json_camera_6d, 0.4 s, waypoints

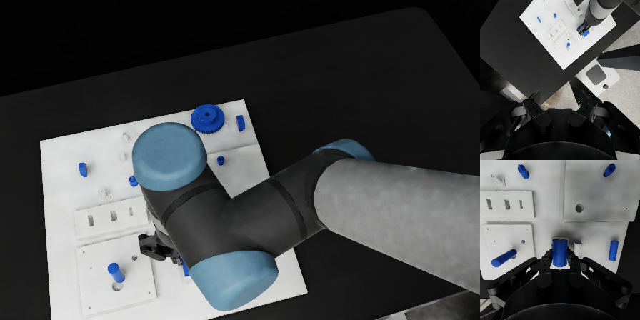R -75 142 745, -1 51 86, 97 -22 14, 31. L -288 136 420, -2 50 86, 90 39 -20, 85. Camera 757, 1 -51 -86
{"right": {"position": [-0.075, 0.142, 0.745], "rotation": [-0.255, -0.831, 0.495, 0.967, -0.216, 0.136], "gripper": 0.031}, "left": {"position": [-0.288, 0.136, 0.420], "rotation": [0.439, -0.770, 0.462, 0.898, 0.390, -0.205], "gripper": 0.085}}

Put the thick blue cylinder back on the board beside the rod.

{"right": {"position": [-0.075, 0.116, 0.703], "rotation": [-0.255, -0.834, 0.489, 0.967, -0.215, 0.137], "gripper": 0.000}, "left": {"position": [-0.288, 0.136, 0.420], "rotation": [0.439, -0.770, 0.462, 0.898, 0.389, -0.205], "gripper": 0.085}}
